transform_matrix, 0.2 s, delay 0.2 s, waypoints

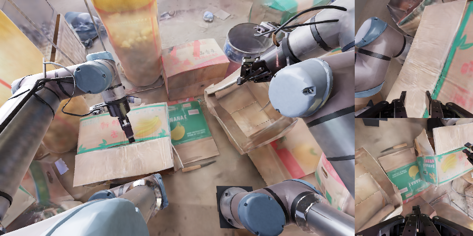R 394 -196 560, 22 37 -90, 10 91 40, 0. L 252 206 374, -60 -17 -78, 64 49 -59, 38. Camera 75 0 941, 43 2 -90, 2 -100 -2
right matrix: -0.971 0.097 0.220 0.394 0.175 0.913 0.367 -0.196 -0.165 0.395 -0.904 0.560; gripper: 0.000
left matrix: -0.485 0.638 -0.598 0.252 0.854 0.493 -0.166 0.206 0.189 -0.591 -0.784 0.374; gripper: 0.038

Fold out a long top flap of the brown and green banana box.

right matrix: -0.996 0.084 -0.028 0.399 0.044 0.737 0.674 -0.051 0.077 0.670 -0.738 0.484
left matrix: -0.785 0.126 -0.607 0.367 0.314 0.925 -0.214 0.250 0.534 -0.359 -0.765 0.374; gripper: 0.087
